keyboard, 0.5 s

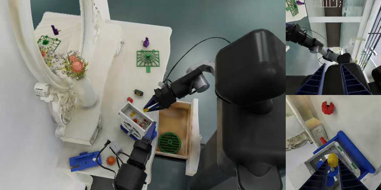R 19 1036 508, -84 47 -27, 53 81 -25, 24. L 37 751 302, 35 0 94, -1 -100 1, 36. Camera 1124, 0 87 49, 100 0 0

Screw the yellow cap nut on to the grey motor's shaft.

R> d9 r3 s4 k7 q14 j12 x24 L> w1
